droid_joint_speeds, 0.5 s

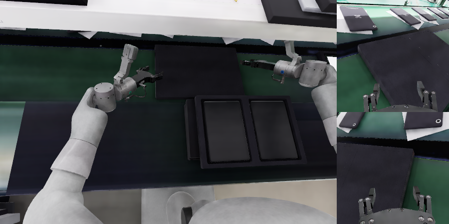R joints 39 37 -33 -61 53 42 20, 631 -266 98, 63 45 -63, 32 -89 -32, 71. L joints -27 39 38 -72 -55 18 -24, 575 170 93, 66 -64 -40, -55 -77 33, 71. Camera 157 198 753, 33 -12 -94, -5 -99 11

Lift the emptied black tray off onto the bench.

done
